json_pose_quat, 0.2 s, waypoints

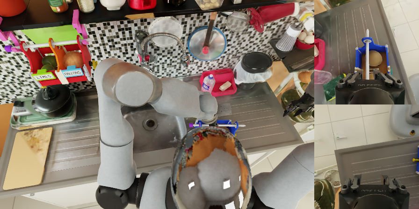R 442 -491 302, 0 0 -100, -12 99 0, 48. L 372 -151 273, 28 -39 -88, -96 -11 -26, 27. Camera -108 80 1127, 54 7 -84, 12 -99 0
{"right": {"position": [0.442, -0.491, 0.302], "rotation": [0.001, 0.061, -0.998, 0.002], "gripper": 0.048}, "left": {"position": [0.372, -0.151, 0.273], "rotation": [0.049, 0.703, -0.666, 0.245], "gripper": 0.027}}

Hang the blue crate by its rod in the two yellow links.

{"right": {"position": [0.442, -0.492, 0.302], "rotation": [-0.001, 0.060, -0.998, 0.001], "gripper": 0.049}, "left": {"position": [0.372, -0.152, 0.272], "rotation": [0.050, 0.703, -0.666, 0.245], "gripper": 0.026}}
